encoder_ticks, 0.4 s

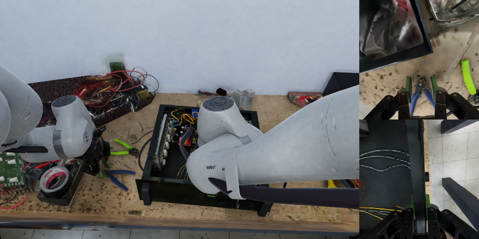R joints 31 1 6 -143 2 139 131, 351 -60 115, -9 -4 -100, -99 8 8, 18. L joints 13 17 -10 -141 -6 155 -61, 468 335 18, -4 -9 -100, 94 -34 -1, 39. Camera -25 8 833, 68 5 -73, 5 -100 -2
2396,2054,2121,421,2075,3626,3533,18,2192,2238,1932,444,1980,3811,1351,39

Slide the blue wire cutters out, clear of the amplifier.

2394,2018,2120,427,2088,3616,3525,0,2194,2198,1928,437,1974,3778,1353,38
